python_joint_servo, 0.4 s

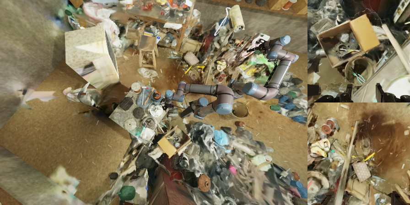R joints 46 -126 110 -94 -71 -41, 371 -361 427, 47 0 -88, -1 100 -1, 88. L joints 144 -94 121 -106 -70 58, 38 738 154, -37 6 -93, 9 100 2, 40. Camera -179 987 1449, 27 -9 -96, -30 -95 0
right.servo_j([0.800, -2.207, 1.915, -1.635, -1.245, -0.709])
right.gripper.move(0.088)
left.servo_j([2.510, -1.644, 2.112, -1.857, -1.222, 1.013])
left.gripper.move(0.040)

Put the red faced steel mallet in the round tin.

left.servo_j([2.227, -1.327, 1.670, -1.558, -1.030, 0.916])
